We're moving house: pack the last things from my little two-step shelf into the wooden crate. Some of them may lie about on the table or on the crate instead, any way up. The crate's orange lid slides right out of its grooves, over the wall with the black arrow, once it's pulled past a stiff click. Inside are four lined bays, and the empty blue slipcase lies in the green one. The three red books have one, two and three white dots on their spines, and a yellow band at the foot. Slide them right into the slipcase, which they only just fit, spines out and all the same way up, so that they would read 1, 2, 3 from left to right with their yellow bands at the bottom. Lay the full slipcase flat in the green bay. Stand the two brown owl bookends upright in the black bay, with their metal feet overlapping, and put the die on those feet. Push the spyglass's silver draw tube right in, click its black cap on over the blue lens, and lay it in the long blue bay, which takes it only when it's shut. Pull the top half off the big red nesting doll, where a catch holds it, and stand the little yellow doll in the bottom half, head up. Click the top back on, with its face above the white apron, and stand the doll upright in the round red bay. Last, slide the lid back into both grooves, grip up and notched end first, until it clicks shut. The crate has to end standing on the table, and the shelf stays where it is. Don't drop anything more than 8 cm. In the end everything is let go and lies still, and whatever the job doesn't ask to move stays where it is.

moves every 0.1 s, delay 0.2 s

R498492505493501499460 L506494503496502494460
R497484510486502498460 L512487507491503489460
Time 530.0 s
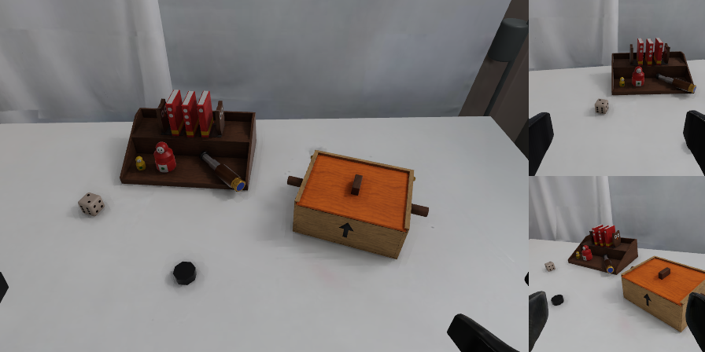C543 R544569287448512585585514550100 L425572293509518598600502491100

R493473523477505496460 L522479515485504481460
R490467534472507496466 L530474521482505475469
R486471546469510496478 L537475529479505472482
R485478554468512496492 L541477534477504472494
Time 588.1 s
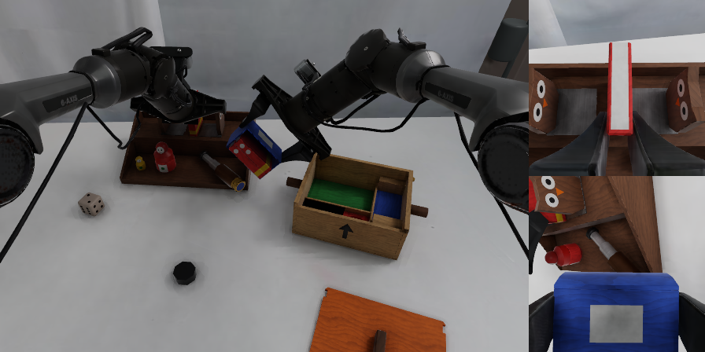C543 R495596373434571523568570478081 L461599397507576565600499490014

L498503499
L499503499
L499503499
L499503499
L499503499
L499503499
L499503499
L499502499
L499502499
L499502500
L499502499
L499502500
L499502500
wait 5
L498493499
L496485499
L498475496499500500490
L502464493499500498490
L511456477498501493490
L519449462498502488490
L523443448498503484490
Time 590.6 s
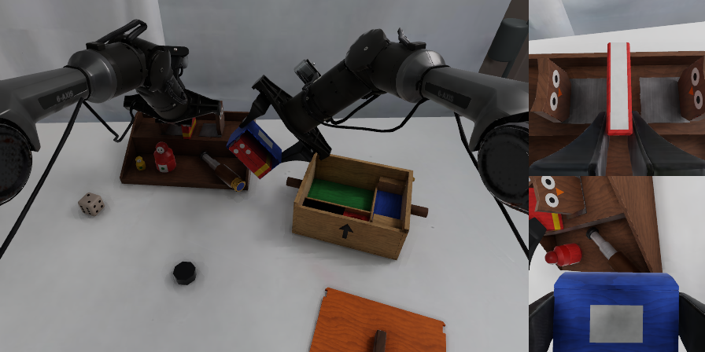C543 R495596373434571523568570478081 L458599394504581559600502491014

L523442441499503482490
L521446436499502481490
L518450433499501481490
L524460433498501479490
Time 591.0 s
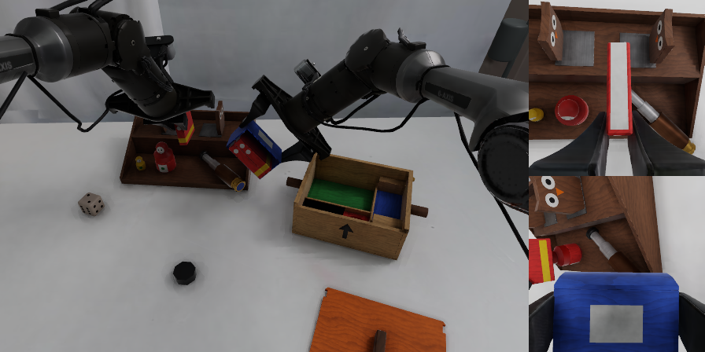C543 R495596373434571523568570478081 L461588373516586549599486492014

L531467434497501478490
L546480443494500475490
L558489451492499472490
L567495469491497471490
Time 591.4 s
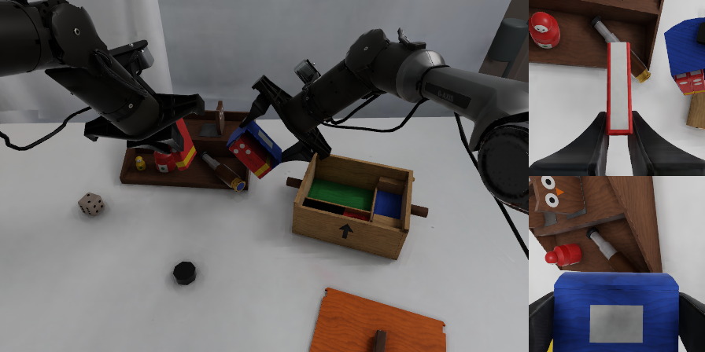C543 R495596373434571523568570478081 L465583352530587540595469496014

L570497484490495471490
L562496501492494474490
L553498510494494478490
L534493522499495486490
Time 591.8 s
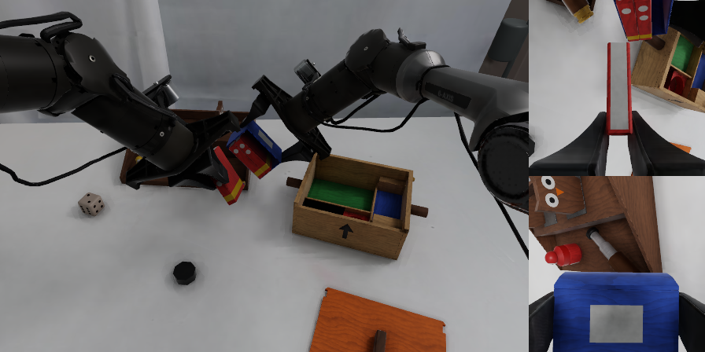C543 R495596373434571523568570478081 L484588340551582526583445507014

L520487530504496491490
L512482525506498495490
L509480516507499496490
L507479509506499496490
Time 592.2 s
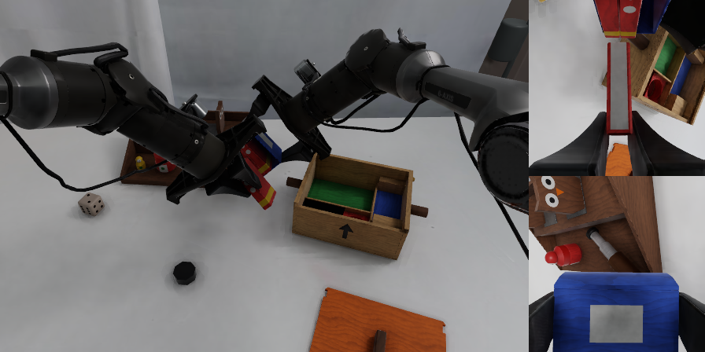C543 R495596373434571523568570478081 L493593344560577522576437515014

L507479507506499496490
L507479507506499496490
L506480507505499496490
L505482506505499497490
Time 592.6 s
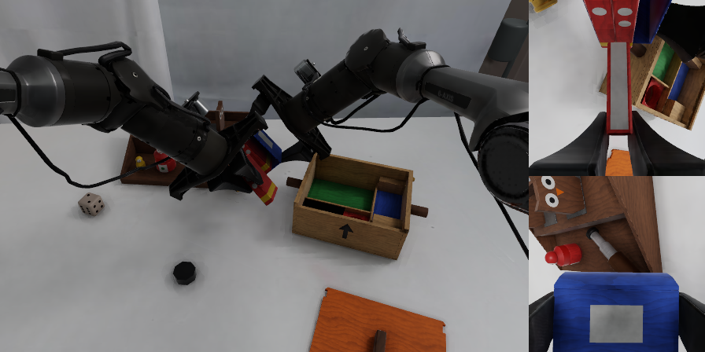C543 R495596373434571523568570478081 L493593345560576523575436515014

L504485505504499498490
L502489503503499499490
L501494502
hold
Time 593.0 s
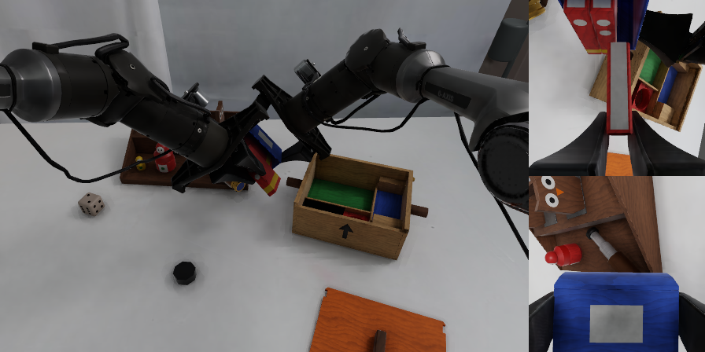C543 R495596373434571523568570478081 L494589347562574526574434513014

hold
hold
hold
L500500502
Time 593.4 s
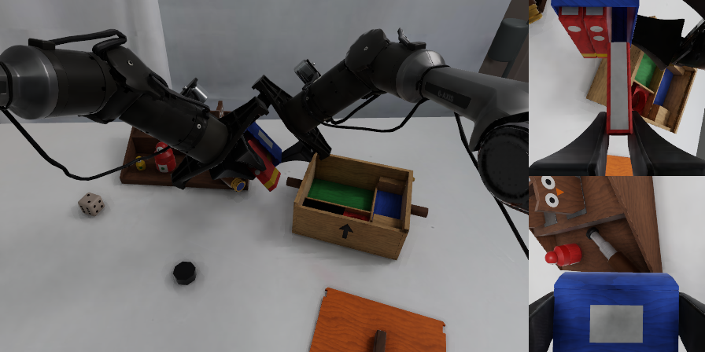C543 R495596373434571523568570478081 L494588348562574527573433514014

L499501505
L498501505499501501490
L497503505
L497507504498501502490
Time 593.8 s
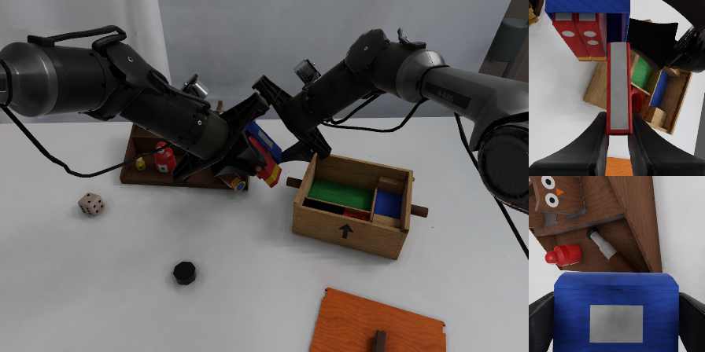C543 R495596373434571523568570478081 L495587349563573528573433513014

L497509502498502502490
L496510501498502502490
L494512500497502502490
L493514498497501502490
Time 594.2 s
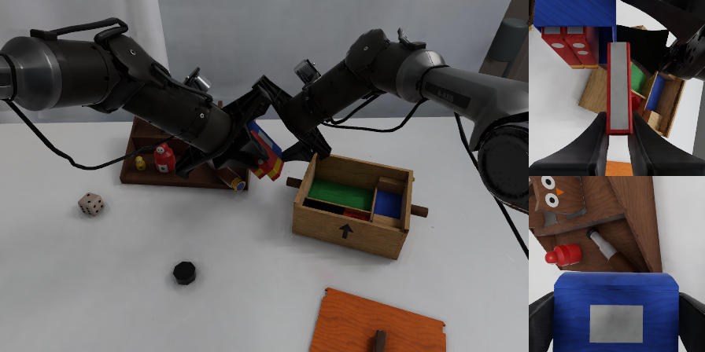C543 R495596373434571523568570478081 L495586350563573528573432512014

L493513498497501501490
L495512497
L496511497498501501490
L496510499498501502490
